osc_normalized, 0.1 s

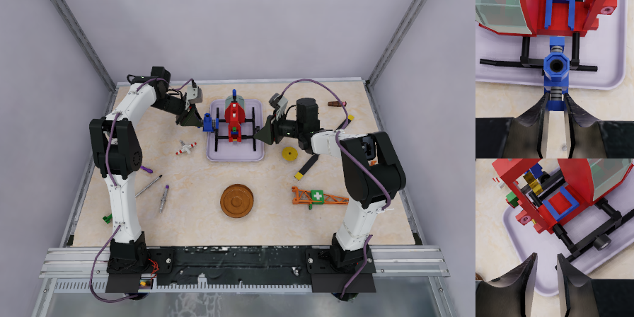R 411 -72 100, 40 86 -32, 80 -50 -34, 24. L 468 143 101, 4 -82 -57, -100 -6 1, 16. Camera -114 -18 855, 49 2 -87, 0 -100 -2

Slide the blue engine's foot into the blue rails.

[0.000, 0.000, 0.000, 0.000, 0.000, 0.000, 0.47, 0.000, -0.015, -0.007, 0.000, 0.000, 0.000, 1.00]
